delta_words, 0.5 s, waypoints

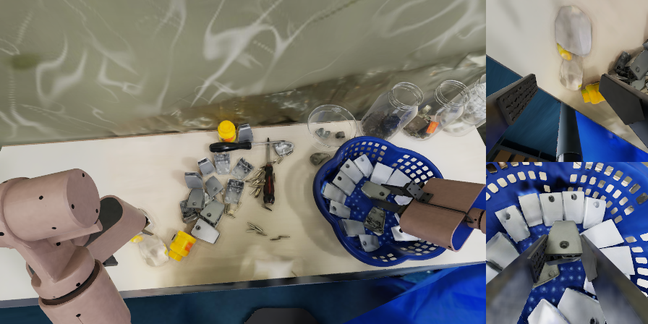R 337 619 180, -45 77 46, 71 -1 71, 40. L -249 565 58, 0 100 3, 74 -2 67, 82. Camera 667, -1 91 40, 100 1 0

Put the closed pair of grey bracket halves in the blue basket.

R down 11 tipaway 0 open 23 L tipaway 0
